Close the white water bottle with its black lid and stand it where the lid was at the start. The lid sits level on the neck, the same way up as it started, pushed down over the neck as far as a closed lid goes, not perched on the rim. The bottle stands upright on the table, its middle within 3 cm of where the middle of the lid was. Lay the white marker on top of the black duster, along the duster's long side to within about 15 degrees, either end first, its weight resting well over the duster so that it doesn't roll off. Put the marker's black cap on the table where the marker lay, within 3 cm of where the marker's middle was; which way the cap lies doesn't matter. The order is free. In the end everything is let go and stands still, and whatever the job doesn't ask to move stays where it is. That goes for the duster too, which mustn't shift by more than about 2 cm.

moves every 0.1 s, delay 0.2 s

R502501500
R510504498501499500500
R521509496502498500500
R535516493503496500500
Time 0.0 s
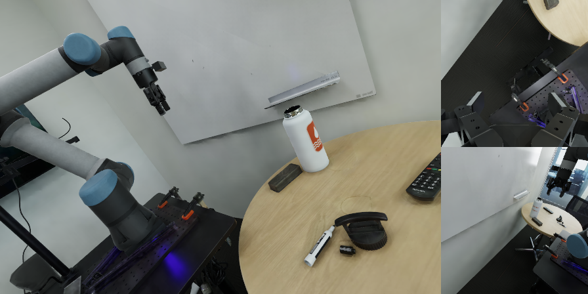C518 R433512452496600501505501400085

R550523488504495500500
R563531481505493500500
R575540473506492499500
R585548462506491498500
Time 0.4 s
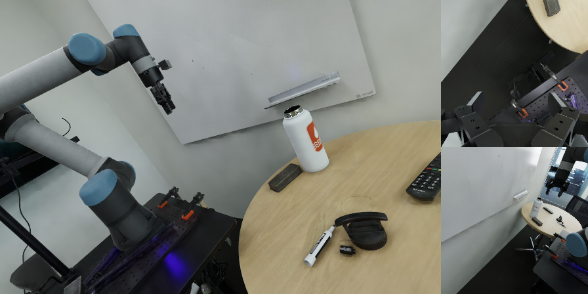C518 R445516450497600504510504401085

R591555451507490497500
R595563438507489496500
R573551448506491497500
R572556438506490496500
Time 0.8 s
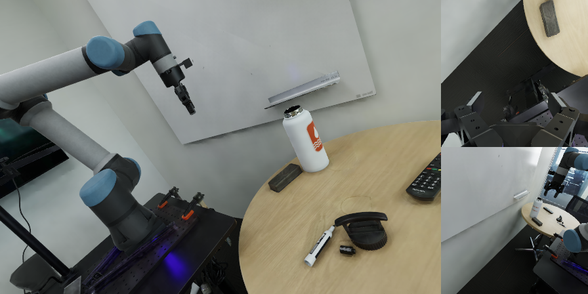C518 R464526442498600508517509402085

R570562427506490495500
R571571412506488493500
R555559427505491494500
R551565416505490493500
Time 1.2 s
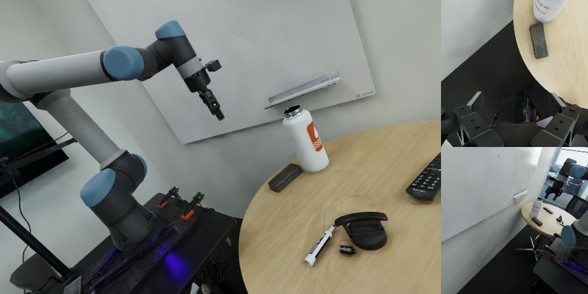C518 R484541424502599514527513405085

R545569407505490492500
R542578394504488490500
R530563413503491492500
R523567407502490491500
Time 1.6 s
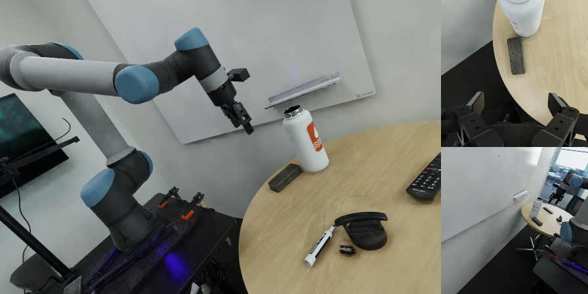C518 R496555405507598518535514407085

R515570404502490490500
R508575397501489489500
R503560418501492491500
R496561418500492491500
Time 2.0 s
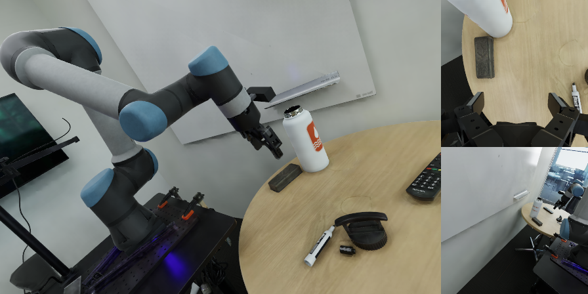C518 R502570382513597520544513411085

R490560420499492491500
R485562419498492490500
R481561421498492490500
R478557428497493491500
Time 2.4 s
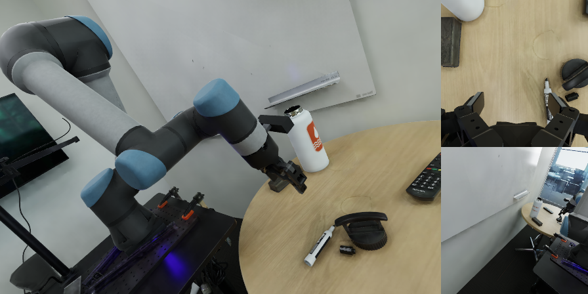C518 R502586359521596521551507415085

R478549439498494492500
R479540453498495494500
R483530467499496496500
R488520480499497497500
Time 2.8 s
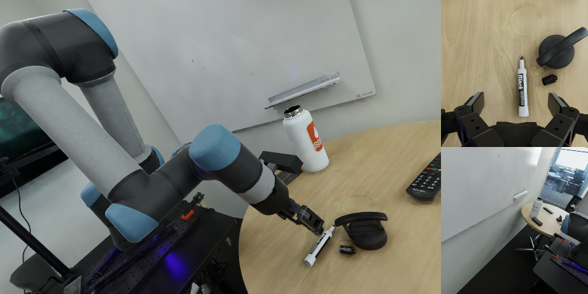C518 R498597345526594520556502417085

R492513490
R495508496
R496505499
R497504501
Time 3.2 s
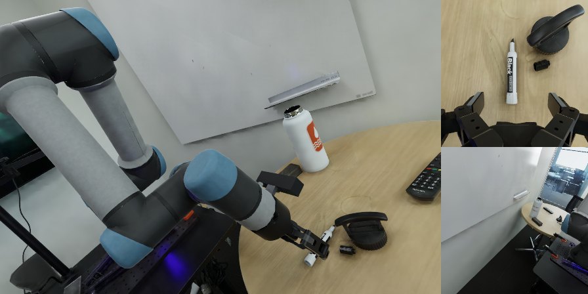C518 R496601339528594519558499419085

R497503502
R498503502
R498502502
hold
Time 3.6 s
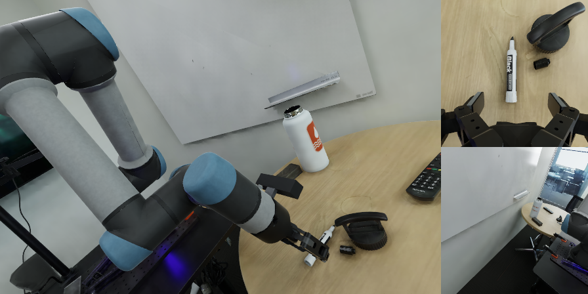C518 R495602339528594519558499419085

hold
hold
hold
hold
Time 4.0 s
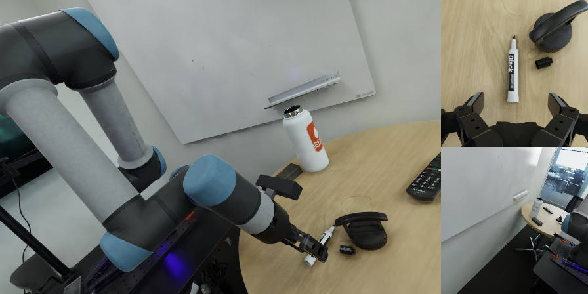C518 R495602340528594520558500419085

R505498504
R509496508
R512495512
R514500513500500500460
R514505512500500500460
R514510511500500500460
R511510508
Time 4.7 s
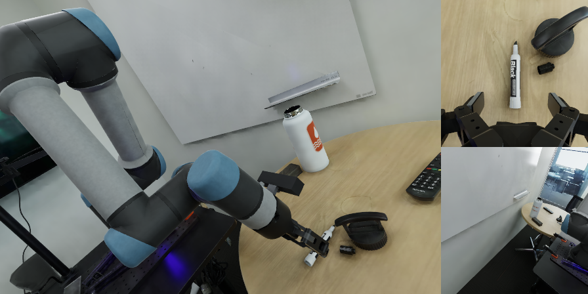C518 R497602343528594520558500418085

R509511506500500500462
R507512505499500500477
R507513504499500500492
R506513503499499500493
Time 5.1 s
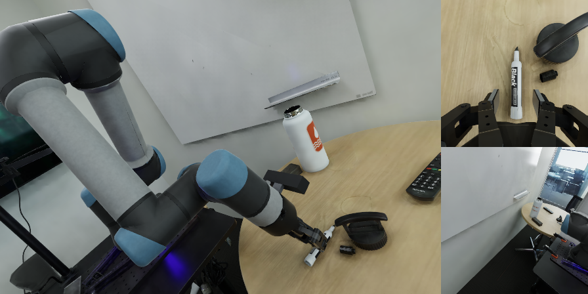C518 R500605345528594520558500418043

R506513503
R506513503
R505511502
R505509502
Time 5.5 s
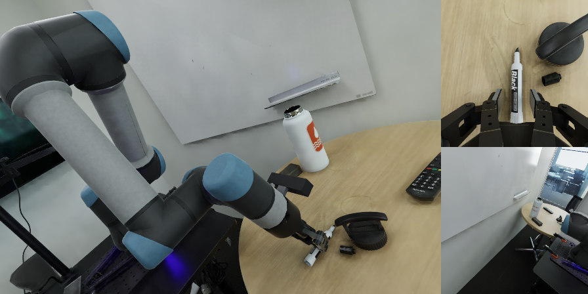C518 R500608345528594520558500419038

R504507501
R503505501
R503503500
R502502500
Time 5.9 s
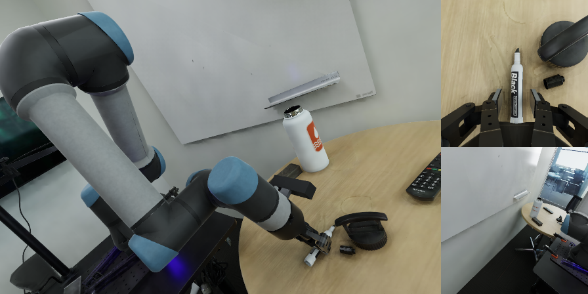C518 R501610346528594520558500419038

R502501500
R502500500500500500462
R501500500500500500462
R501500500500500500462
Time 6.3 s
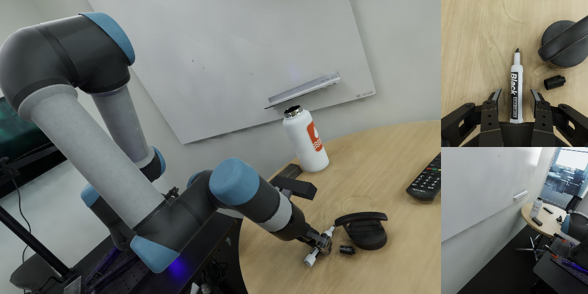C518 R502611346528594520558500419038

hold
R500500500500500500471
R500500500500500500484
R500500500500500500484
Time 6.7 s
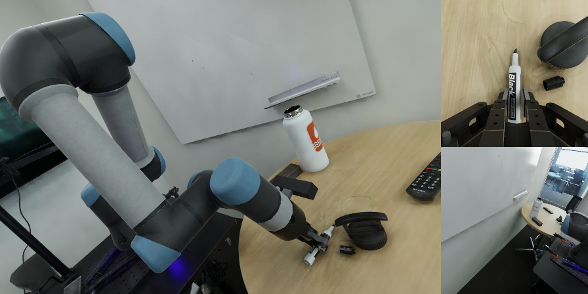C518 R502611346528594520558500419017

R500500500500500500484
R498494499
R496489498
R494483496
R493479495
R494481495
R496485496
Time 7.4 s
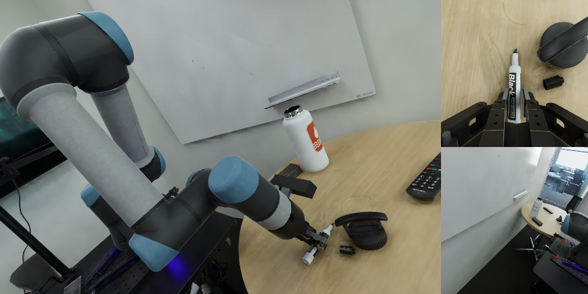C518 R501608346528594520558500419017

R497490497
R498493498
R499496499
R499497499
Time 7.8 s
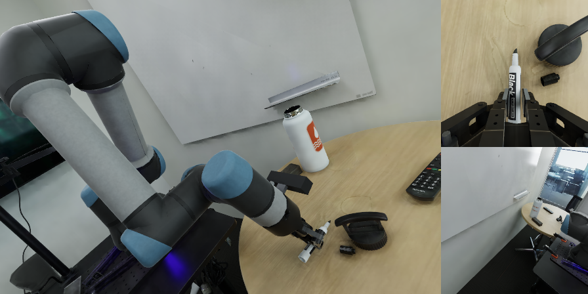C518 R500606345528594520558500419017

R499497499
R499498499
hold
hold
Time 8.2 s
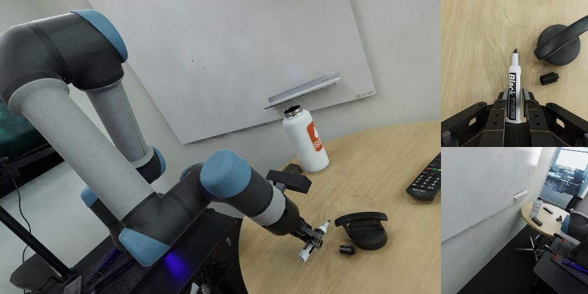C518 R500605345528594520558500419017

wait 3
R502500506
R507499520500501501490
R513497543499502502490
R519494569499504502490
R522491595499505502490
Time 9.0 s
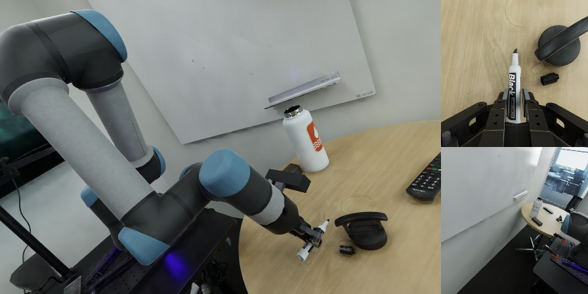C518 R501605349527594520558500418017

R521489618498506502490
R516486634499507501490
R510489607499505500490
R503487612499505500490
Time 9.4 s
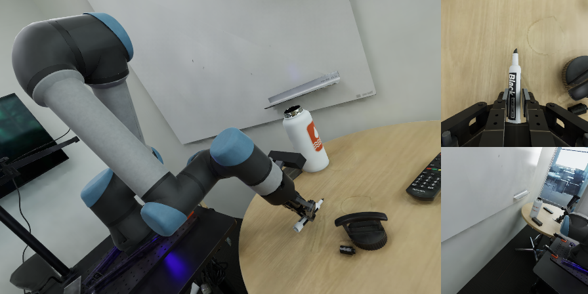C518 R506603370526595518554501416017

R496487613500506499490
R490486617500506498490
R485486614501506498490
R483487600501505498490
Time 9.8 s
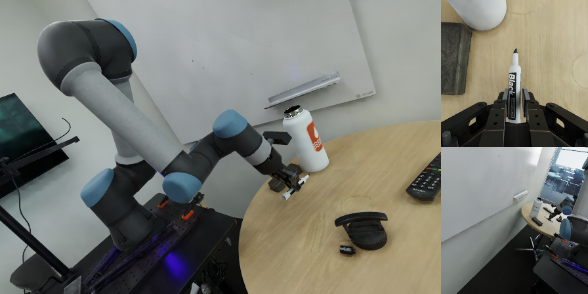C518 R506599401528595516550500413017

R484489576501504498490
R488492550500503498490
R492495529
R496497515
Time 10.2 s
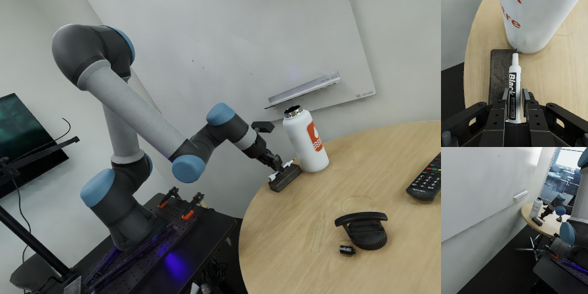C518 R502597421530594516546500411017

R498499508
R500499504
R500500502
hold
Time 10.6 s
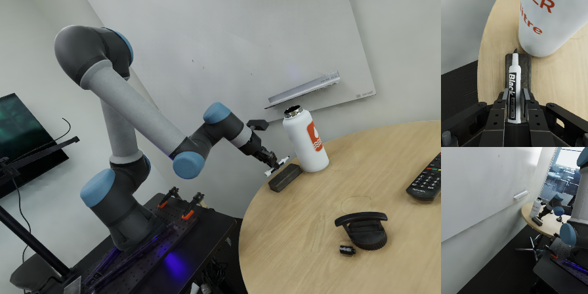C518 R501596424531594515546500411017

hold
hold
hold
R498503495500501501490
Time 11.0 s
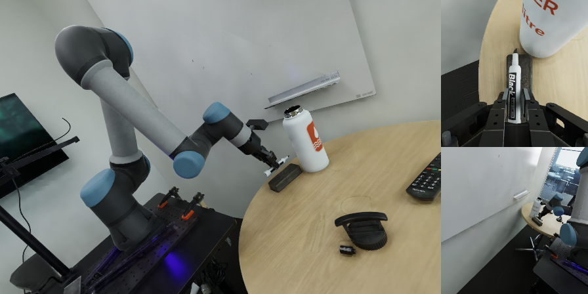C518 R501596424531594515546499411017

R495506492
R495509491501502501490
R496511491
R498513494
R500515497
R501513499
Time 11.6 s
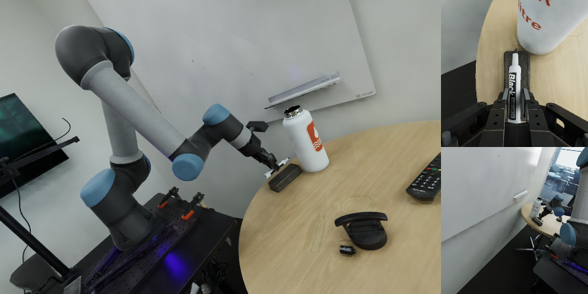C518 R500598422531594515545500410017

R501511500
R503511501
R504512501
R504511501
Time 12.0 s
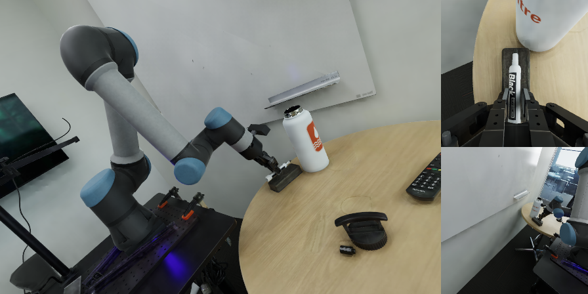C518 R500601422530594515544500410017

R504511501
R503508501
R502506501
R501504501
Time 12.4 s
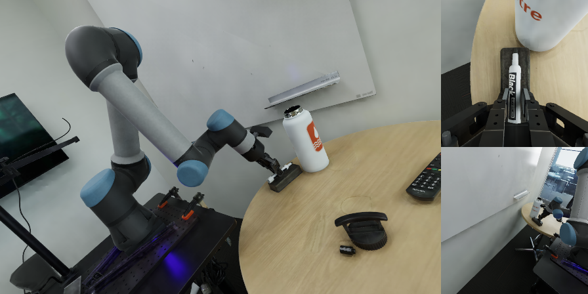C518 R501603422530594515544500410017

R501503501
R500502501500501500520
R500501501500500500520
R500499500500500500520
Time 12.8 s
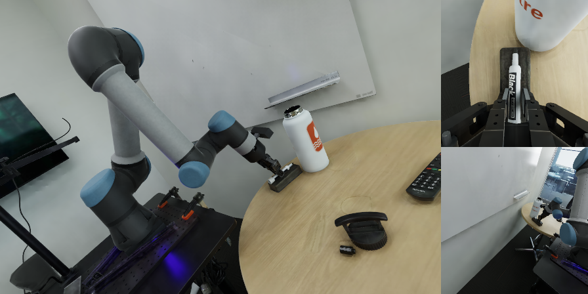C518 R501604422530594515544500410017

R500498500500500500520
R498492498500500500518
R496487498
R494481497
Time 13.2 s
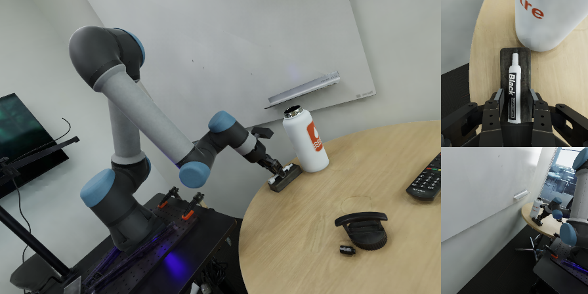C518 R501604422530594515544500410036

R493478496
R493478496
R492477496
R492477495
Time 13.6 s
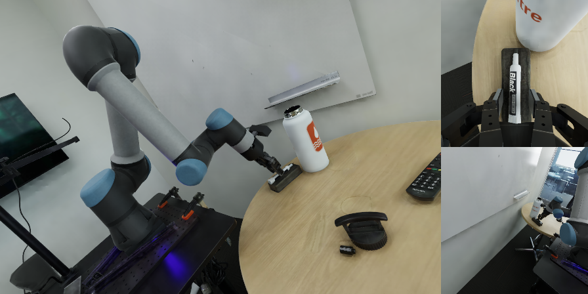C518 R500599422530594515544500410036

R491476495
R491475495
R492477495
R494482496
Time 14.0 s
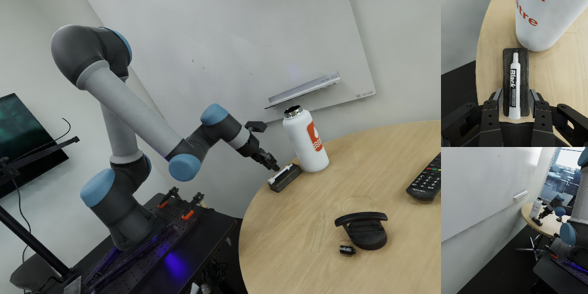C518 R499595421530594515544500410036

R495488497
R497492498
R498495499
R498497499
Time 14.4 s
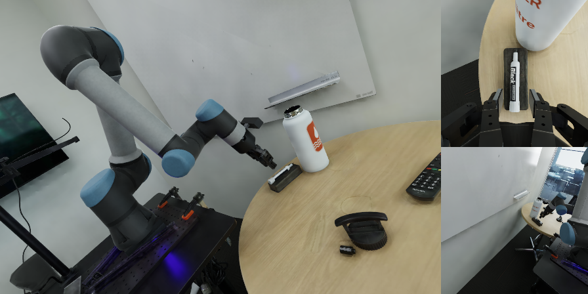C518 R497591420530594515544500410036

R498498499
R499498499
hold
hold
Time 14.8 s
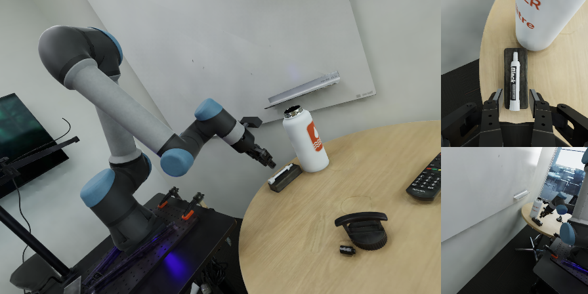C518 R497590420530594515544500410036

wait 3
R502501496499500500500
R508503486497498501500
R517504469495495502500
R526507448492492504500
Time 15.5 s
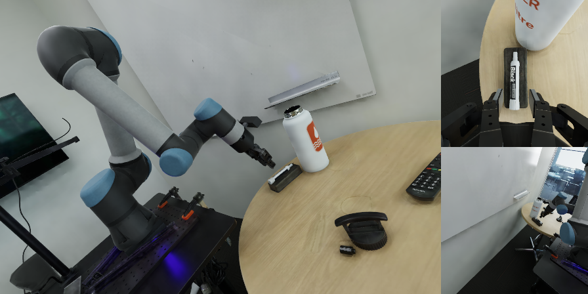C518 R498590419530594515544500410036

R534509426490489506500
R538510406488486508500
R539509389487483510500
R535508376487481512500
